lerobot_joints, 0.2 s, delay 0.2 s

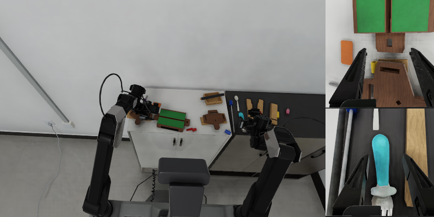R joints -12 120 -42 -50 7 -4, 470 -404 33, 86 -5 -50, -5 -100 0, 45. L joints -16 135 -115 43 -27 85, 465 119 59, 22 -55 -81, -91 17 -37, 56. Camera -84 50 927, 56 2 -83, 3 -100 0
{"right_j1.pos": -11.7, "right_j2.pos": 119.6, "right_j3.pos": -42.1, "right_j4.pos": -50.3, "right_j5.pos": 7.1, "right_j6.pos": -4.1, "right_grip.pos": 42, "left_j1.pos": -16.0, "left_j2.pos": 135.2, "left_j3.pos": -115.1, "left_j4.pos": 42.7, "left_j5.pos": -27.5, "left_j6.pos": 85.0, "left_grip.pos": 53}

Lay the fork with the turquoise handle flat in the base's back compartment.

{"right_j1.pos": -11.0, "right_j2.pos": 123.2, "right_j3.pos": -44.0, "right_j4.pos": -51.6, "right_j5.pos": 6.7, "right_j6.pos": -3.7, "right_grip.pos": 42, "left_j1.pos": -16.0, "left_j2.pos": 135.2, "left_j3.pos": -115.1, "left_j4.pos": 42.7, "left_j5.pos": -27.5, "left_j6.pos": 85.0, "left_grip.pos": 53}
